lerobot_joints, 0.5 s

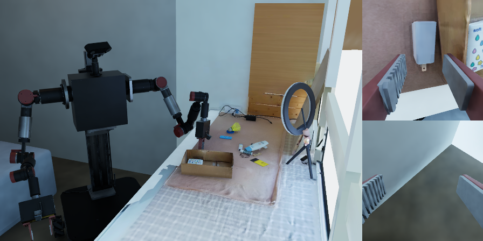R joints 112 -78 -86 -76 17 53 -8, 607 -390 -91, 74 2 -68, 0 -100 -3, 70. L joints -112 -72 80 -123 -36 136 -57, 409 492 66, 15 -16 -98, 68 -70 22, 35. Torso joints 441. Base. Head 28 46. Camera 1875 -320 843, -85 40 -34, 42 91 0
{"right_j1.pos": 112.2, "right_j2.pos": -78.2, "right_j3.pos": -85.7, "right_j4.pos": -76.5, "right_j5.pos": 17.2, "right_j6.pos": 52.7, "right_j7.pos": -8.4, "right_grip.pos": 100, "left_j1.pos": -112.3, "left_j2.pos": -71.6, "left_j3.pos": 80.2, "left_j4.pos": -122.7, "left_j5.pos": -36.2, "left_j6.pos": 136.2, "left_j7.pos": -57.4, "left_grip.pos": 50, "t1.pos": 441.0, "forward.pos": 0.0, "left.pos": 0.0, "turn_left.pos": 0.0, "pan.pos": 28.0, "tilt.pos": 45.9}

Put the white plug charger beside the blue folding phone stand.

{"right_j1.pos": 112.2, "right_j2.pos": -78.2, "right_j3.pos": -85.7, "right_j4.pos": -76.5, "right_j5.pos": 17.2, "right_j6.pos": 52.7, "right_j7.pos": -8.4, "right_grip.pos": 100, "left_j1.pos": -107.4, "left_j2.pos": -70.1, "left_j3.pos": 82.3, "left_j4.pos": -121.9, "left_j5.pos": -36.5, "left_j6.pos": 129.5, "left_j7.pos": -58.1, "left_grip.pos": 50, "t1.pos": 441.0, "forward.pos": 0.0, "left.pos": 0.0, "turn_left.pos": 0.0, "pan.pos": 28.0, "tilt.pos": 45.9}
